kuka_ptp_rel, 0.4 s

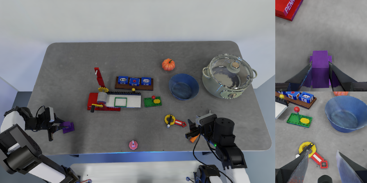R joints 1 35 36 -40 -14 -13, 237 -258 180, 72 25 -64, 34 -94 1, 40. L joints 38 100 63 -66 37 117, 263 377 65, 19 -58 -79, -95 -30 0, 23. Camera -2 3 914, 47 -1 -88, -3 -100 0

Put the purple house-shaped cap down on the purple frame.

R: GRIP(40.6)
L: PTP_REL {A1 0.07, A2 -0.29, A3 -0.46, A4 0.46, A5 0.09, A6 -0.33}
L: GRIP(41.6)
